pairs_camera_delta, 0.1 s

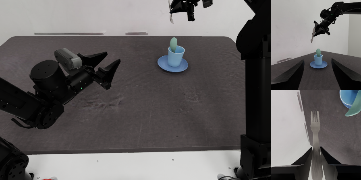R 143 -315 645, -60 15 79, 4 99 -16, 17. L -78 -93 507, 69 -60 41, 72 49 -49, 58. Camera 470, 2 -74 -68

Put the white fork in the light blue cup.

R: position x=+27 y=-4 z=+6 rotation rx=-12.4 ry=-0.1 rz=+16.6 grip=-14 | L: rotation rx=+0.0 ry=-0.1 rz=-0.1 grip=+1
